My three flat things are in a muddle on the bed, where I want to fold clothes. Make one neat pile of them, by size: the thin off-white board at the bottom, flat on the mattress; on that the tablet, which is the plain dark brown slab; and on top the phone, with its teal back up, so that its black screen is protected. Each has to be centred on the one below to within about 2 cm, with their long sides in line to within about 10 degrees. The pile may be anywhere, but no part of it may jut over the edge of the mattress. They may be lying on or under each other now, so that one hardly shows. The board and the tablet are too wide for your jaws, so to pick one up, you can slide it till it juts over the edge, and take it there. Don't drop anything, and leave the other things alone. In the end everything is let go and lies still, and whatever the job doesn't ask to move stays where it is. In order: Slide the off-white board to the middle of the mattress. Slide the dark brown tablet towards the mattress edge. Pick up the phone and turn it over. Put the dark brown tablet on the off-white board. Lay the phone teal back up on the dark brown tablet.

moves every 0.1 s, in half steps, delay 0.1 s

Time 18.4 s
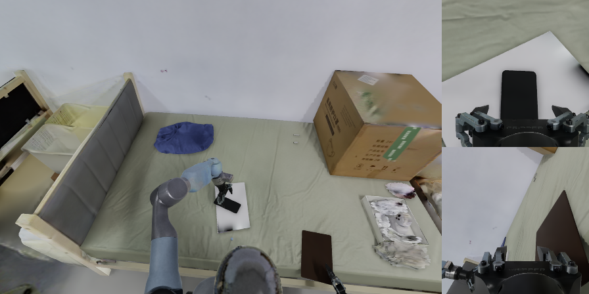C547 R635790317475506597536593503051e633709203 L519796409530594484455500411104e452683354

R501554401500526540500 L504500498
R500580434498528544500
R502572480501522534500e442580483
R502564504500516524500e449576492
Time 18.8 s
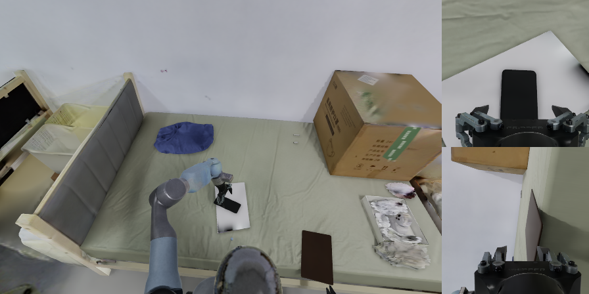C547 R635802299492501600507600499051e621718194 L519797409531594484456500410104e450685353

R505532512501508512500
R502510504
hold
hold
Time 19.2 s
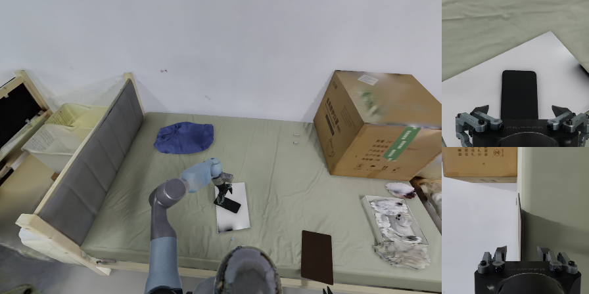C547 R635808300497501600499600499051e615726193 L519796409531594485455500411104e450685353

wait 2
R500500522 L502514500
R499500538 L504526498
R498496542 L506530497
R498496524 L504516500
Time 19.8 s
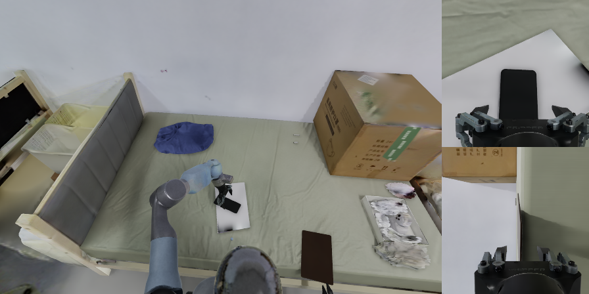C547 R635808304498501600499600499051e616727194 L519800408531594484456499410104e450687354

R500498520 L502512504
R500500520 L502512504
R498498522e494512503 L504516502e496522500
R498498518e492510501 L504512502e494522501
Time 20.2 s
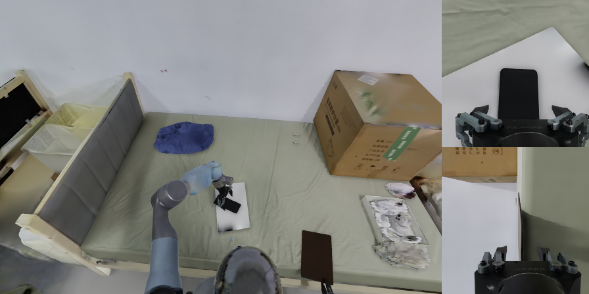C547 R635808309498501600499600499051e616728195 L520803408530594484455499411104e451689354

R499498516 L506508501
R499498514 L502506504
R499498512 L500508504
R499498512 L502508504
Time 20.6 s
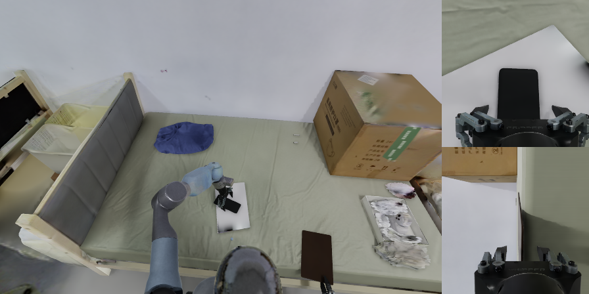C547 R635808311498501600499600499051e616730195 L520805408530594484455499411104e451692354

R499498512 L502506502
R501498508502500498460 L502502502502500500460
R500498504500500498460 L502500502502500500460
R498500500500500500460 L500500500500502500460e496508500
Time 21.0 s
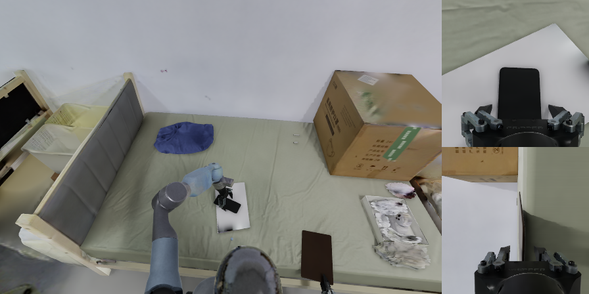C547 R635808313498500600499600500031e616731196 L521805408531594485456500410084e451693354

R498500500500500500479 L500504502500500500475e498510500
R500500500500500500493 L500504500500500500479
L500504498500500500479
L500504498500500500479
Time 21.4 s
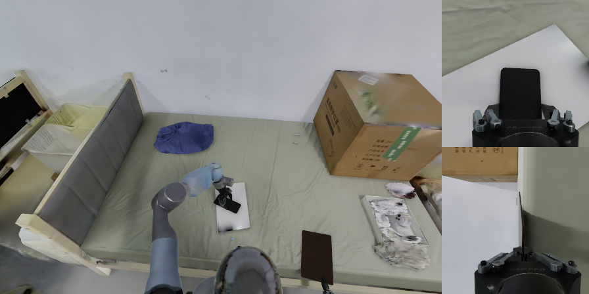C547 R635808313498500600499600500004e616730195 L521805408531594485455500411071e450693354

L500504498
L500504498
L500504498
L500504498
L500504498
L500504498
L500504498
L500504498
L500504498
L500504498
L500504498
L500504498
L500504498
L500504498
R500472500 L500474498
R500446500 L500444498
R476434518500498500497 L496424502495494494490
R449436541502496500497 L492422505493488489490
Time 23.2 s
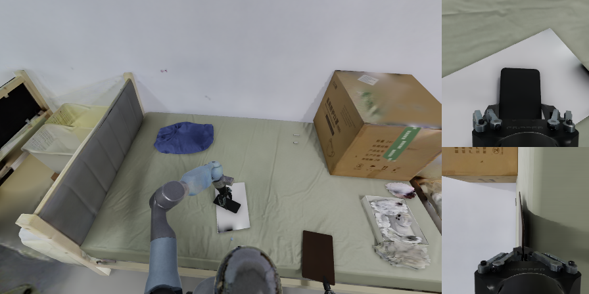C547 R635803313498503600500600497004e616726194 L520799407531594483456499410071e448690353

R421446559502492502497 L480438500484478479490
R410456568500492502497 L479448494477470470490
R402458571498490502497e488510495 L472456497473464468490
R400460571498490502497e486516497 L469460493473464468490
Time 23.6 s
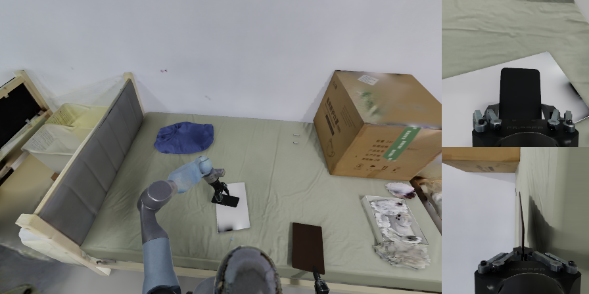C547 R620797323493507600500600493004e617722192 L516788406549585479472492404071e436689350

R406456573500492500497 L471458493473464468490
R404456573502490500497 L469456491473466468490
R400460573500490502497 L471460491473466468490
R402462573500490502497 L471462491473466468490
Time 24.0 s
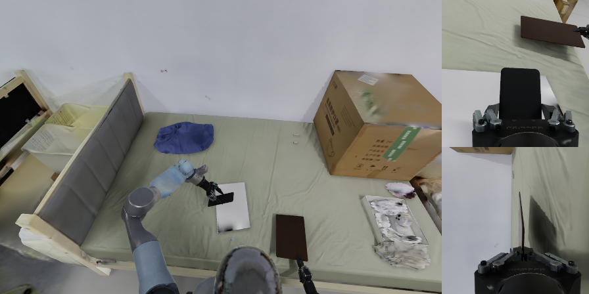C547 R599793338487512598501599488004e615728194 L509779405574564480497474404071e420695343

R400462573500490502497e490552523 L471470489469466471490
R402464573500490502497e484562527 L473476488467468473490
R402464573500492502497 L477482492464472475490
R402466573500492502497 L479486494460474477490
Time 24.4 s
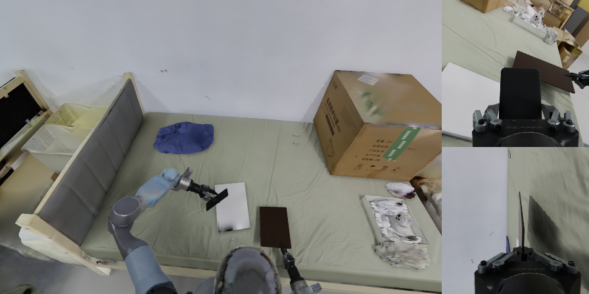C547 R583790350481516597501599484004e614737199 L504775403588546486510453412071e410700336

R402470573500490502497 L480488498460474477490
R402472573500490502497 L476488498460474477490
R404474573500492502497e465580561 L476492496458474478490e482508483
R402476573500492502497e456580566 L478492496458474478490e483500485
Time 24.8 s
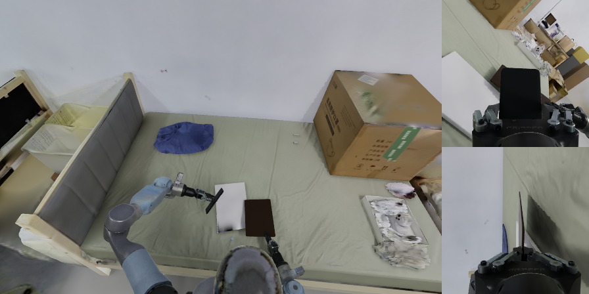C547 R564789364476521595502598479004e611750210 L500773402596527492516427433071e405705332

R404478573500492502497 L475498492458476482490
R406480573500492502497 L475496492458474480490
R408482570498492502497 L477494492458474478490
R412482568498492502497 L481492490460476477490e480490482
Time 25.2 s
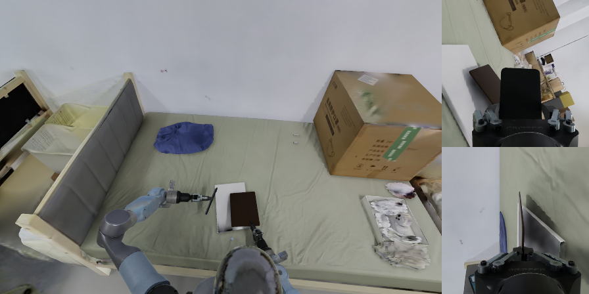C547 R542788379469525592503597475004e602766226 L494773401599511508513406467071e400706327

R431482554500494502497 L483490491462476479490e485482487
R447484541502494502497e462528548 L481496490462478481490
R474488522e478514522 L483492491468482483490
R491488511 L489494493477488488490
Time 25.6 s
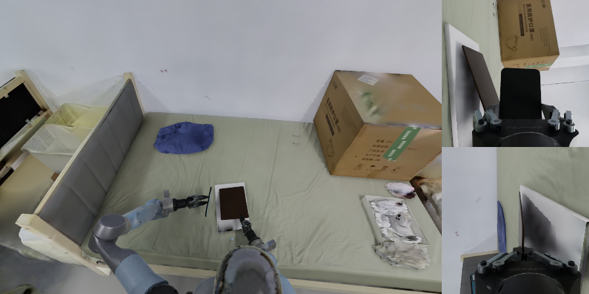C547 R532787386466526590504596474004e596772235 L490772400598502522504400492071e397705323

R500490504 L498492496489494493490e501482506
R500488504 L500492500e507484511
R500488504 L504492502
R498488504 L502488504
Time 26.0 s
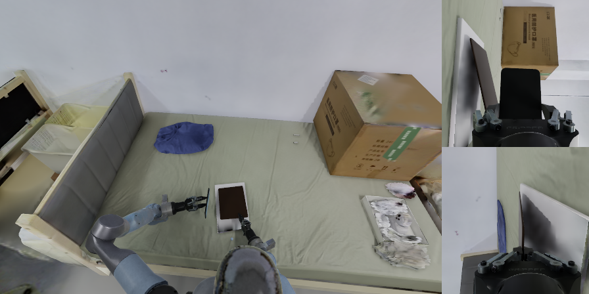C547 R532788387466526590504596474004e595773236 L489773398597501526501400501071e396703323

R498488504 L502490504
R500492502 L502490504
R498494500 L502492504
L502494504
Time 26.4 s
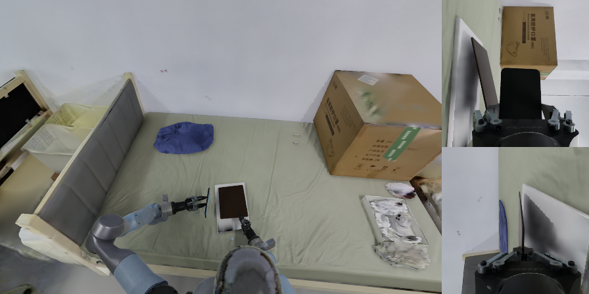C547 R532786387466525591503597475004e595773236 L489772398597500526500400500071e396703323

L502496502
hold
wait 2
R500518500
R500536500
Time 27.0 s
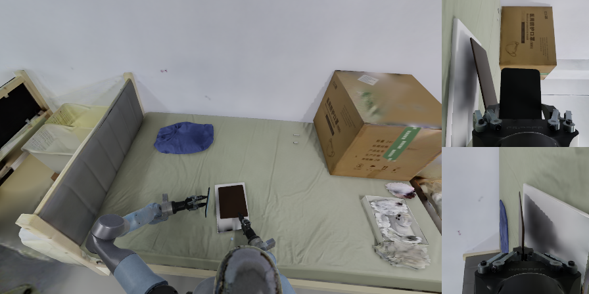C547 R531786387466524591503597476004e595773236 L489771399597500525500400500071e396703323

R502536498498500498527
R500520496498500498527
R500508498498500500522
R500510498498500500506
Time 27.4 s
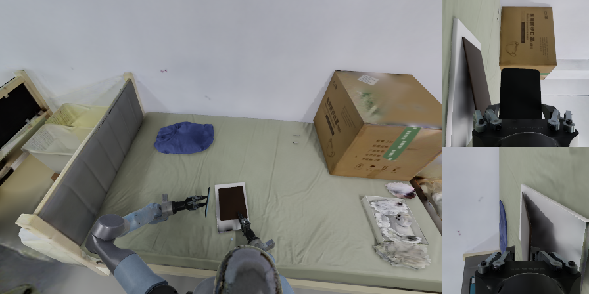C547 R532789387466523591504597476026e595773236 L489771399597500525500400500071e396703323

R500510498
R500512498
R500510498
R500506498
